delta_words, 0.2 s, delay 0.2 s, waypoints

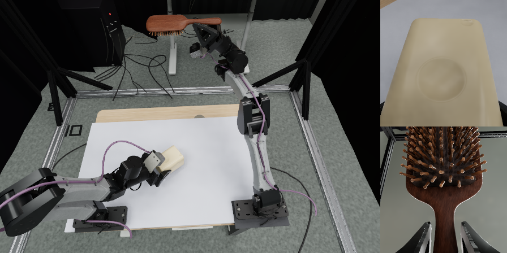R 15 399 646, -75 -66 -1, 2 -1 -100, 26. L -130 828 324, 63 55 55, 66 0 -75, 80. Camera 887, -1 85 53, 100 1 0

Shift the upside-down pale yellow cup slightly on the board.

R right 0 tipaway 0 close 26 L left 21 up 46 away 6 tipnear 8 ccw 4 tipleft 9 close 14
